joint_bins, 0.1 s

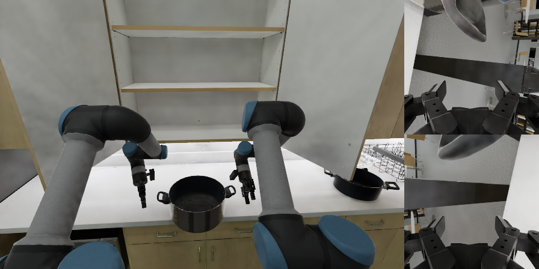R joints -190 -37 81 -80 -96 -100, 487 -265 93, -82 2 -57, 57 8 -82, 73. L joints -187 -37 78 -74 -108 79, 499 286 128, -82 -21 -52, -51 -13 85, 72. Camera -293 102 784, 93 -13 -36, -14 -99 0

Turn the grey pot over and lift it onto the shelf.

125 143 110 157 136 125 219 130 146 105 156 123 137 215
